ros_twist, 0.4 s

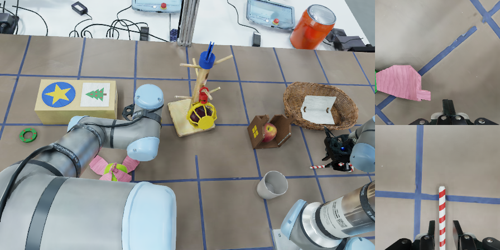R 353 -516 51, 0 0 -100, 100 7 0, 25. L 423 188 64, 0 0 -100, 78 -63 0, 1. Camera 1 199 954, 49 -16 -86, -8 -99 14

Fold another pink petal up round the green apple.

right_twist: {linear: {x: 0.000, y: 0.000, z: 0.000}, angular: {x: 0.00, y: 0.00, z: 0.00}}
right_gripper: {position: 0.026}
left_twist: {linear: {x: 0.013, y: 0.033, z: 0.001}, angular: {x: 0.00, y: 0.00, z: 0.00}}
left_gripper: {position: 0.000}
